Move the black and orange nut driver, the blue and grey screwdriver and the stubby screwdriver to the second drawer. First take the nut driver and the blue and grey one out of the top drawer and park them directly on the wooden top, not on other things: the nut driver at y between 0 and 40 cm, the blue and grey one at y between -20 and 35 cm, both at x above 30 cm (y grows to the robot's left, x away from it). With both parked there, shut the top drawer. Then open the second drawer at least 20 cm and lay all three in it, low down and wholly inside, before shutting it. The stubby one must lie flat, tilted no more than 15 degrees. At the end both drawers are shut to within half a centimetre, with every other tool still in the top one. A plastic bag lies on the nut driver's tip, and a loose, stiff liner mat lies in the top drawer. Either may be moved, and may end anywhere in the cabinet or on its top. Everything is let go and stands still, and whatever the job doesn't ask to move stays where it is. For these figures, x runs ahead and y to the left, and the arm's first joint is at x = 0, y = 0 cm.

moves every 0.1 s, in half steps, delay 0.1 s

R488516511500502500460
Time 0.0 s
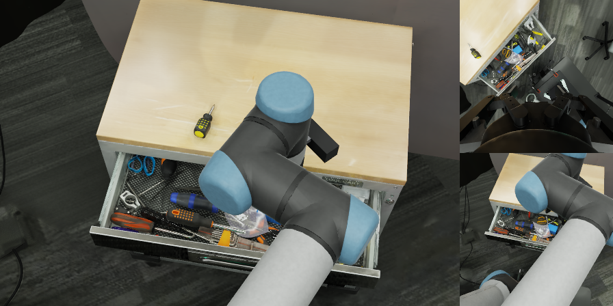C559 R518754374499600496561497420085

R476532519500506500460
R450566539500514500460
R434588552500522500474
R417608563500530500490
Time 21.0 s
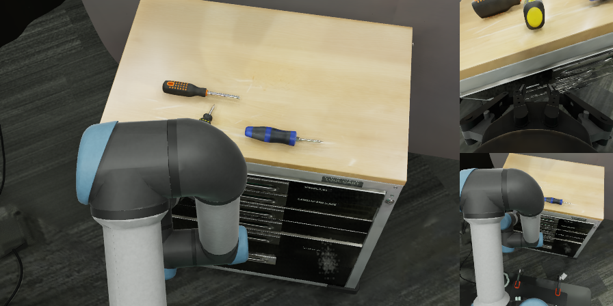C559 R472847436517577561587518453048

R521528487527580540500
R523530491528580539500
R525532492528580539500
R524532493526582537500
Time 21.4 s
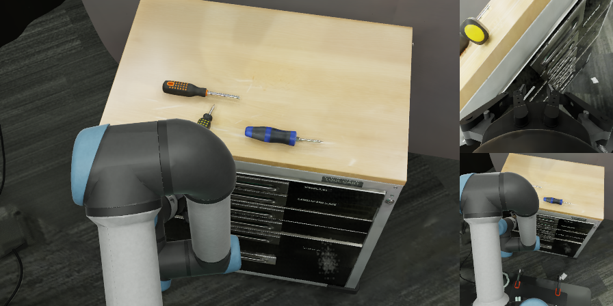C559 R476851434530572562546546424048

R525532492528580539500
R524532493528580539500
R526534493528580539500
R528536492525582539500
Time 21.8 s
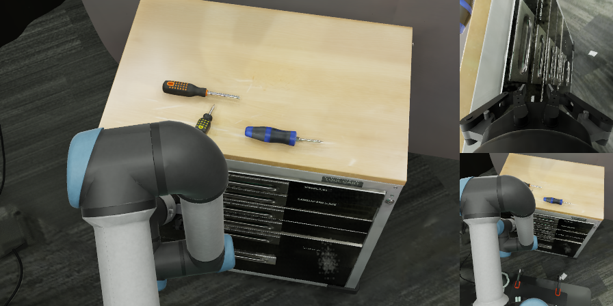C559 R481857433543571556491565424048

R529538493523572535500
R529538493520562529500
R534542497521538509500
R541546498522524492500
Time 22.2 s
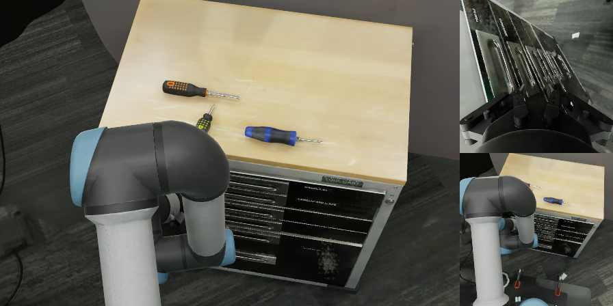C559 R486864432551573546448568448048

R549558507523510475500
R551562514524508471500
R535552521515504479500
R515536523506502492500
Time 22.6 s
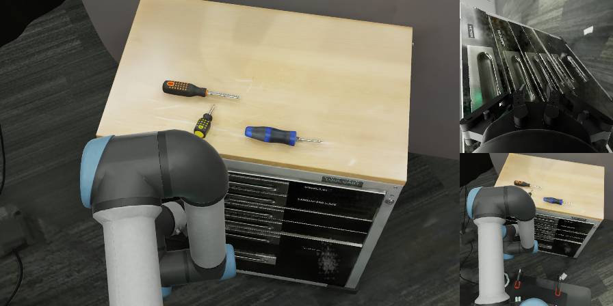C559 R495874434563559551454581464048

R503520521
R503518515
R502516507
R500516503
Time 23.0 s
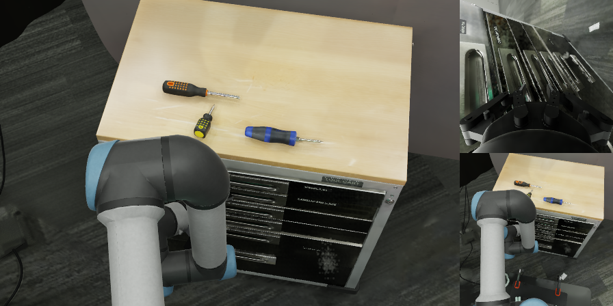C559 R496877437564557551455582465048

R498510499
R500508497
R498508496
R497508497
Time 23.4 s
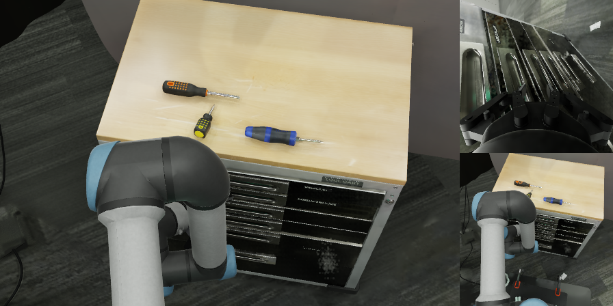C559 R496878438565556552455583466048

R498508496
R498508496
R498508496
R498508496
R494508485496504505500
R490508474496510507500
R488508464497518510500
R486506460498520512500
R486506457498522512500
